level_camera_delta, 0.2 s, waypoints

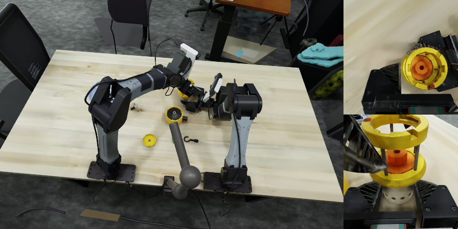R 89 821 585, -89 17 42, 43 0 91, 56. L 95 724 585, 43 78 46, 72 1 -69, 92. Camera 846, 2 87 50, 100 -2 0

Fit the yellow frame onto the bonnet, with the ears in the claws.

R500500500500500500459 L500478509504497498501
